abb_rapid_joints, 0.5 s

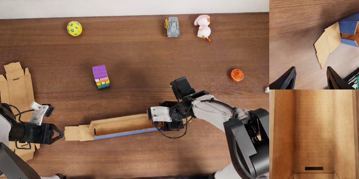R joints 20 100 46 -28 -29 -75, 243 -77 14, -6 50 -86, 99 12 0, 61. L joints 37 90 49 -64 26 51, 195 303 74, 9 -49 -86, -18 -86 47, 45. Camera 33 30 896, 37 -1 -93, -3 -100 0
T_ROB_R: MoveAbsJ [19.9,99.9,45.7,-28.3,-28.6,-75.4], vmax, fine, tool0;
T_ROB_R: g_MoveTo 61.1;
T_ROB_L: MoveAbsJ [37.2,90.0,49.4,-64.3,26.1,50.6], vmax, fine, tool0;
T_ROB_L: g_MoveTo 44.9;

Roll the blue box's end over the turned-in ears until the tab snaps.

T_ROB_R: MoveAbsJ [19.8,99.9,45.6,-28.6,-27.7,-76.3], vmax, fine, tool0;
T_ROB_R: g_MoveTo 57.5;
T_ROB_L: MoveAbsJ [39.7,96.8,47.7,-56.9,22.6,36.4], vmax, fine, tool0;
T_ROB_L: g_MoveTo 45.6;
